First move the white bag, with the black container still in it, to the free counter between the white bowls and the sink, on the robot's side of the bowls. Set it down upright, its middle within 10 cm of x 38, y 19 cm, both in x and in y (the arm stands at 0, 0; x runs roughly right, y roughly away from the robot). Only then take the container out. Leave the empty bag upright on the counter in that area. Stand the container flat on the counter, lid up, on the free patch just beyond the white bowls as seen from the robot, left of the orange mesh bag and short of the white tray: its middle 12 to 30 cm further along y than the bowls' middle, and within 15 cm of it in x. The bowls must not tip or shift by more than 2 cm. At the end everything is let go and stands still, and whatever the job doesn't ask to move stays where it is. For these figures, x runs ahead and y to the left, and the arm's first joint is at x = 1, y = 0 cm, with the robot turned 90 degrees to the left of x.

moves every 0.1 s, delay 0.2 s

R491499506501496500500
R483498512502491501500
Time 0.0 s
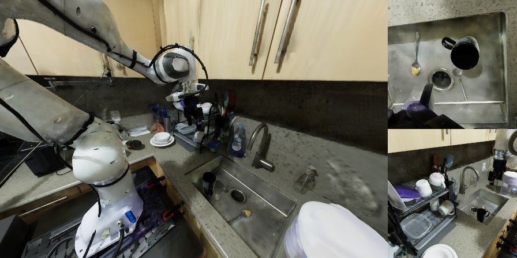C526 R504564376515598488449518584083e407478302

R471497519504486501500
R462496523505482502500
R462495521506483502500
R460494521506482501500
R459495521506481501500
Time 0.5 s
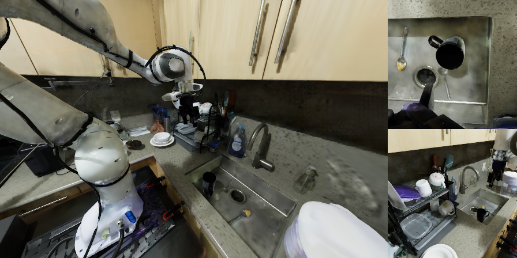C526 R495564383515599493437515576083e408479298

R462495519506482501500
R461496520507481502500
R461495521507480502500
R464496519506482502500
R463496520506482501500
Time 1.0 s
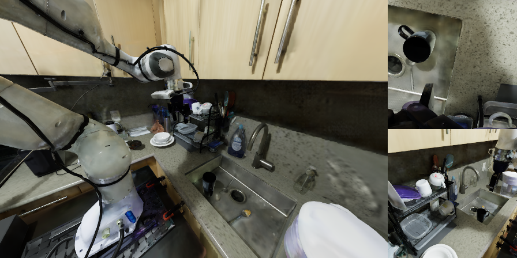C526 R481562392513599502421509560083e407482291

R461496522507481501500
R464496520507482501500
R461496519507481502500
R459495519507480502500
R463496517506482502500
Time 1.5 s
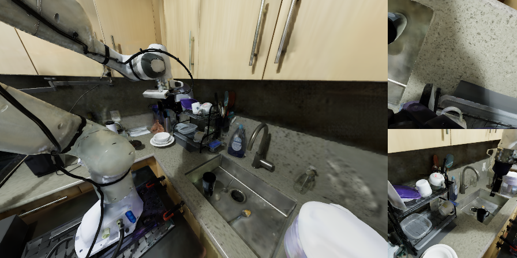C526 R468561400509599510409505541083e410483286

R461496517506482502500
R459496517507480502500
R464496514506482501500
R462496514507481501500
R459496514507479501500
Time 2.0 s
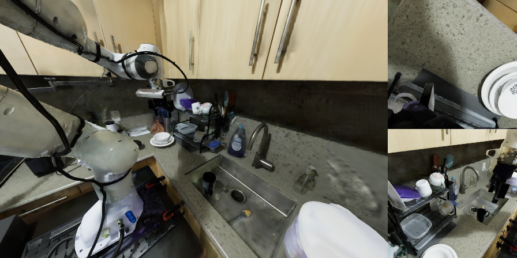C526 R453560407503599517402500519083e414483282

R466497511506483502500
R464497510507482502500
R461497511507480502500
R467497508507483501500
R463497508507482502500
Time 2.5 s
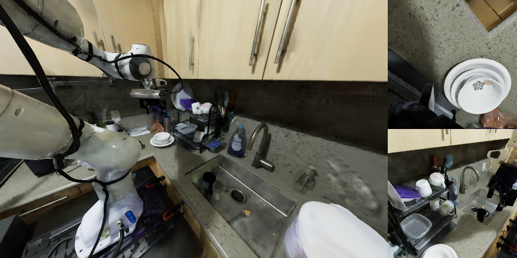C526 R440559412497597523400498496083e419484280

R460497508507480502500
R466497506506483502500
R464497507507482502500
R461497508507480502500
R467497507506483502500
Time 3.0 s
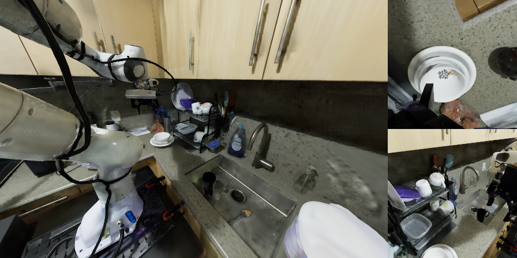C526 R426559415490596527403498474083e424484278

R465498508506482502500
R466498509506483502500
R467499510505483503500
R476500507504488502500
R480499507503489502500
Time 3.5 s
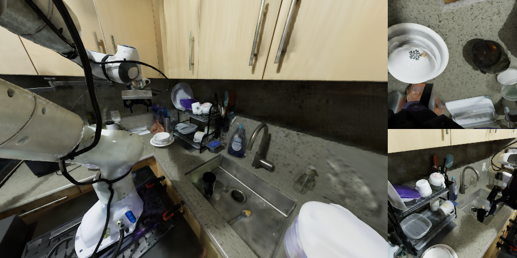C526 R413558417483594531411499454083e428483278

R483498507503490502500
R483498507503491503500
R484497507503492503500
R486497507502493503500
R487496507502493502500
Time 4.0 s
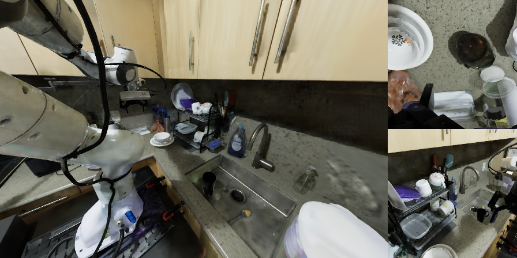C526 R406558419479593531417500444083e431482280

R488496507502493502500
R488495507502493502500
R489495507502494503500
R492495507501496503500
R494495506501497502500
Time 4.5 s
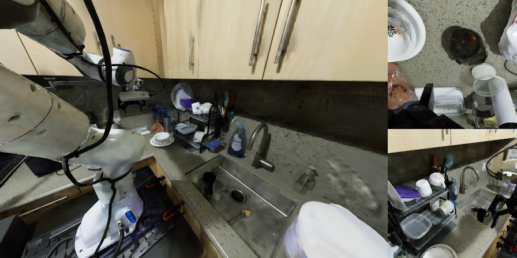C526 R403559419477592531421501439083e432481281

R496495506501498502500
R497495505501498502500
R497495505
R497495505
R497496504
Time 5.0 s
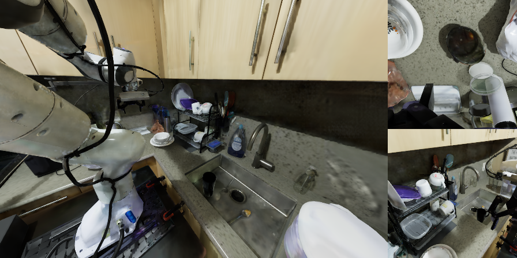C526 R402558420476592531422500438083e433481282

R498497503
R499499502
hold
hold
hold
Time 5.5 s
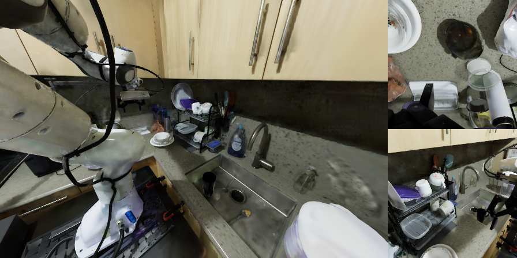C526 R401557421474591531423500437083e433481283

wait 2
R489504495498500499500
R479508491497500497500
R467513487494500495500
R460517484492501494500
R457519482491502493500
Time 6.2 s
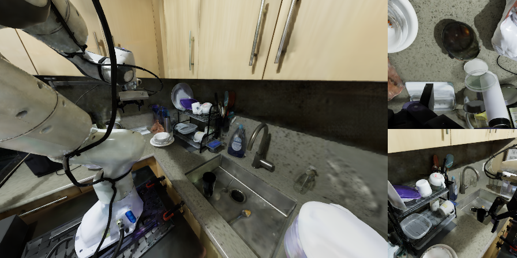C526 R397559419475592529424500435083e433480284

R458519482491502493500
R459518483490502492500
R460517483490502492500
R460517483490503492500
R461518484491503491500
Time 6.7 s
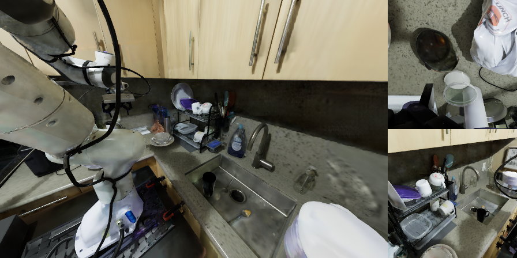C526 R379565413480596521425499434083e429479288

R462518484491502490500
R463518485491502490500
R463517485491502490500
R466516487491502490500
R476512491493502491500
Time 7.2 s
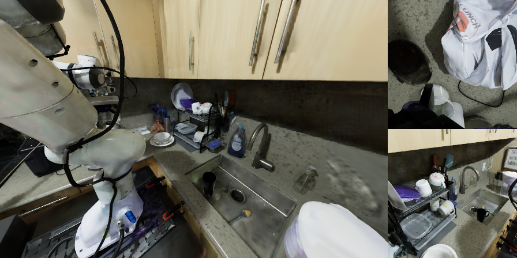C526 R363572406487598511425498434083e426476296

R481510493494502492500
R486509495495503492500
R488508495496503492500
R491507496496503492500
R494505497497503493500
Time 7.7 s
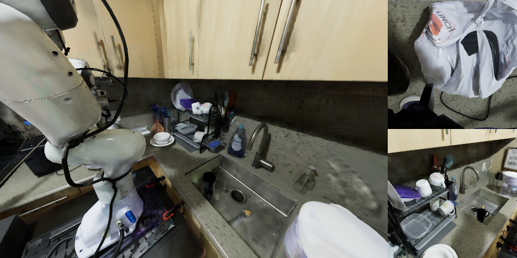C526 R352576401492600504425497434083e423474305

R497504498497502493500
R499503499498502493500
R499503499498502493500
R500503499499503494500
R500503499499503494500
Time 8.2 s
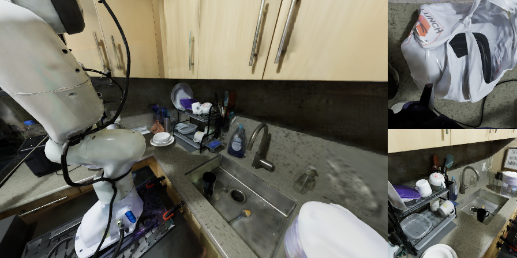C526 R347578400494600501425496434083e421474310

R503502499499503494500
R505501500500502494500
R508500501500502494500
R509499501501502494500
R509499501501503494500
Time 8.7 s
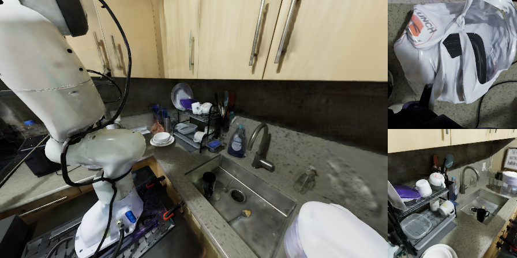C526 R345579399494600499425495434083e421474312

R509499501501503494500
R507499501501502495500
R505499500500501497500
R503500500
hold
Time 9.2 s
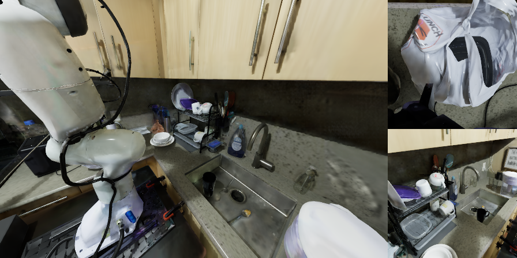C526 R347579399499600500424499435083e420474312

hold
hold
hold
R496510506500501500500
R492520511500503500500
R487532518500504501500
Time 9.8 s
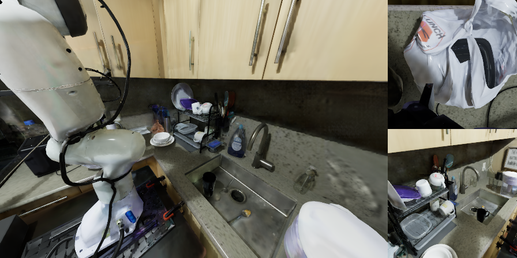C526 R347579400500600500423500436083e420474315

R482540524500505502500
R480544526499505502500
R478546526499506503500
R477547525499506503500
R477547523498506504500
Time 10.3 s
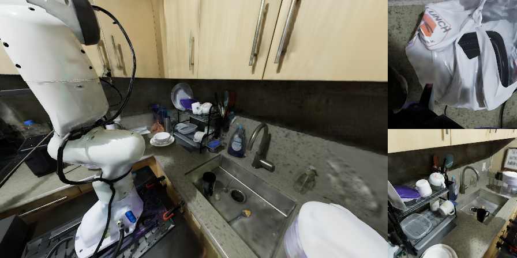C526 R345591406503600501419503441083e419475328

R480550516498504504500
R483551511498502503500
R487542507499501503500
R489539503
R491535501
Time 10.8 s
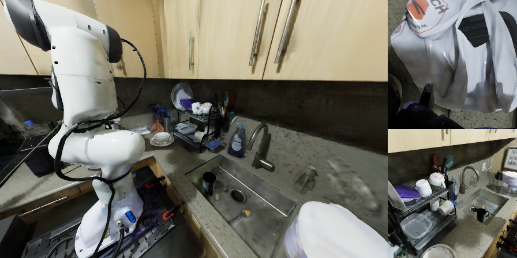C526 R341607413501600500417501445083e418480347

R492532499
R493528498
R494524498
R494521498
R495518498
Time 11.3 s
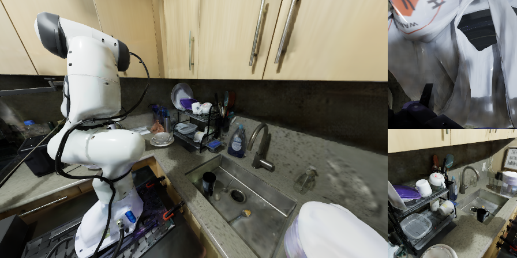C526 R340617413500600499416500445083e418484357

R495517498
R495516498
R495516498
R495516498
R495513498
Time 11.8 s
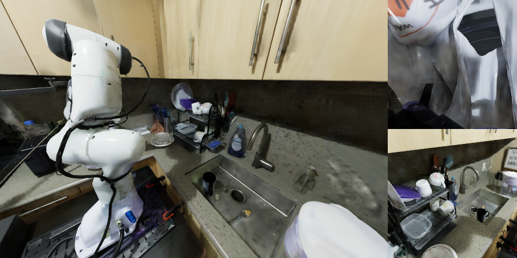C526 R340622413500600499416500445083e417486360

R495510498
R495507498
R496506498
R497505497
R499503498
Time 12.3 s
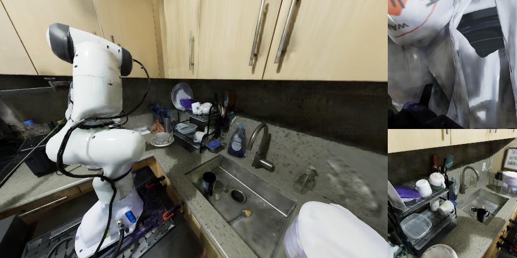C526 R339624413500600500416500445083e416487361

R500502498
R502501499
R502500499
R502500499
R502500498
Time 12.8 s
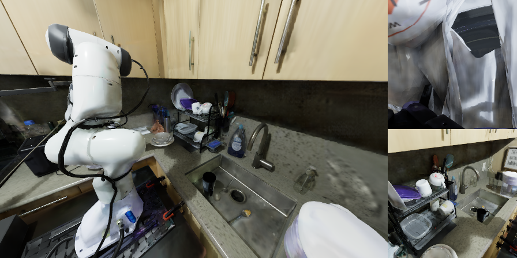C526 R338625413499600500416499445083e416487362

R502500498
hold
hold
hold
hold
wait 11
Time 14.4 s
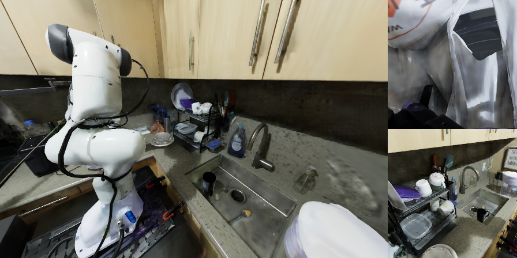C526 R339625413499600500416499445083e416487361

R499500500500500500460
R499500500500500500460
R499500500500500500460
R499500500500500500460
R499500500500500500460
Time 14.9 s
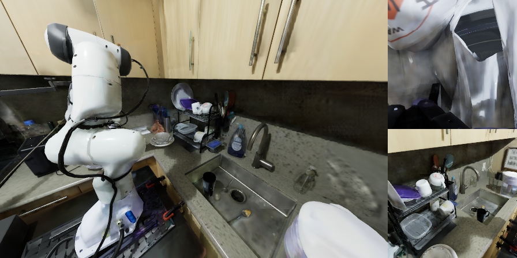C526 R339625413499600500416500445062e416487361

R499500500500500500460
R499500500500500500460
R499500500500500500460
R499500500500500500460
R500500500500500500460
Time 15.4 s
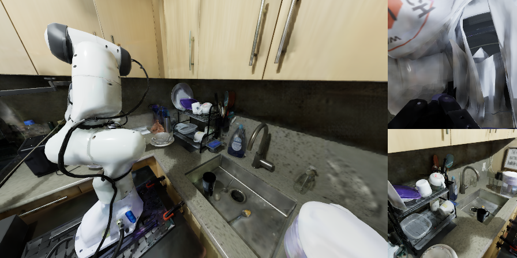C526 R338625413499600500416500445044e416487361

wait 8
R502488500500499500490
R504475498
R509453496499496500490
R515434493499495499490
R525424492499493498490
R533421491500492498490
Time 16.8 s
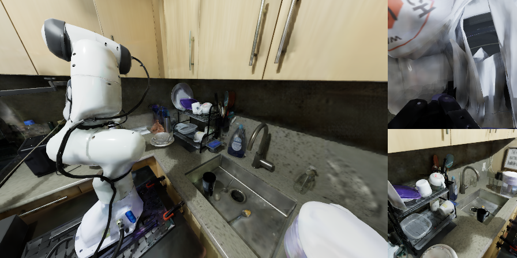C526 R338616413498600500417498444044e418484354

R542437492500491498490
R547453494500490499490
R550466496500490499490
R537478496499492500490
R536485499499493501490
